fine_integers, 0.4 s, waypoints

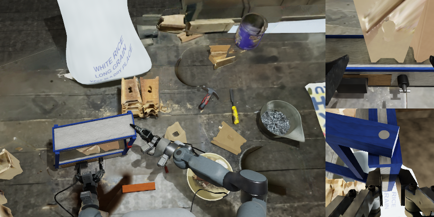R 559 111 275, 59 80 0, 0 0 100, 16. L 423 334 149, 93 14 -34, 15 -99 0, 96. Camera 68 -4 1494, 43 -3 -90, -5 -100 1
55901,11088,27524,6076,18540,18556,1612,42300,33422,14878,-24934,-1912,-17538,9624

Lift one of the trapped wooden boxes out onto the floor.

55600,12039,27871,6052,18576,18662,255,42295,33424,14874,-24936,-1908,-17536,9694
